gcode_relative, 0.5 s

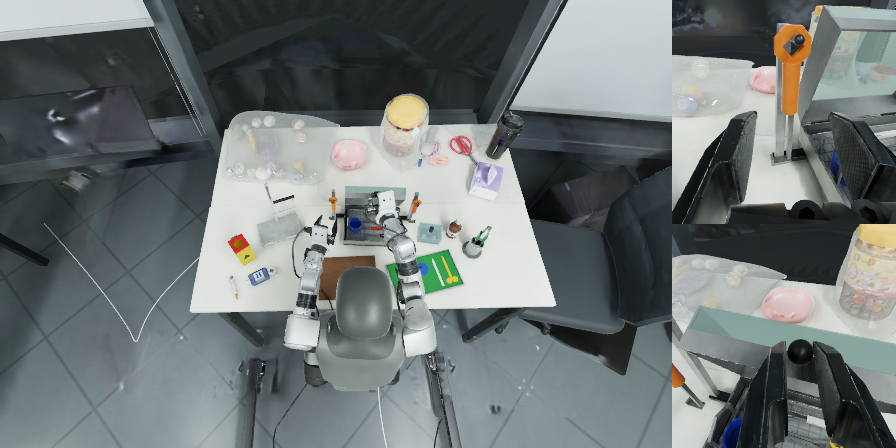R 458 -49 199, 94 27 -23, 28 -96 1, 16. L 399 103 129, 98 -22 -1, -22 -98 0, 45. Camera -173 44 1160, 47 3 -88, 5 -100 -1

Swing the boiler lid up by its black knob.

T1 G91 G1 X21.0 Y-0.1 Z3.7 A0.8 B-1.7 C-0.1 S10.8
T2 G91 G1 X0.0 Y0.0 Z0.0 A0.0 B0.0 C0.0 S44.7
